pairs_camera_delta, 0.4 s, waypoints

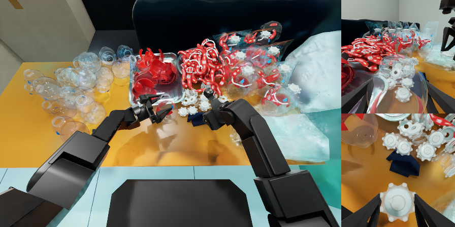R 159 18 614, -23 13 96, 83 -50 26, 48. L -22 -46 656, 88 -42 23, 48 77 -43, 73. Base. Camera 683, -1 -49 -87

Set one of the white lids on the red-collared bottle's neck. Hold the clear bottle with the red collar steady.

R: position x=-121 y=-60 z=-51 rotation rx=+1.8 ry=-4.8 rz=-4.3 grip=-13 | L: position x=+0 y=+0 z=+0 grip=-4 | base forward=+0 left=+0 turn_left=+0.0
